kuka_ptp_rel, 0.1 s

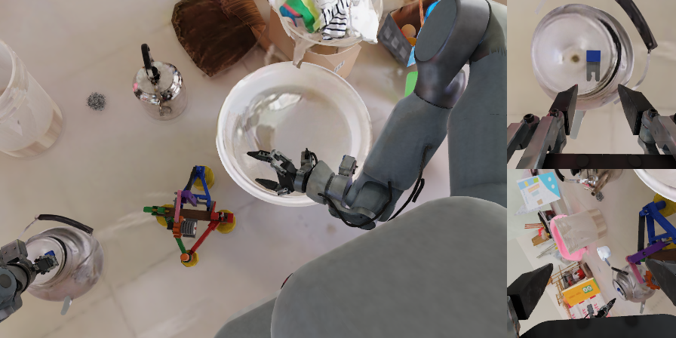R joints 29 59 -137 125 -152 22 -72, 369 -52 347, 71 62 -35, -44 -1 -90, 99. L joints -67 -14 146 -95 -112 25 -12, 391 525 239, 27 7 -96, 8 -100 -5, 44. Camera 110 68 1198, 28 -14 -95, -44 -90 0

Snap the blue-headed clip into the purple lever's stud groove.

R: GRIP(99.7)
L: PTP_REL {A1 2.29, A2 -0.70, A3 -1.01, A4 0.86, A5 0.07, A6 -1.43, A7 1.17}
L: GRIP(32.8)
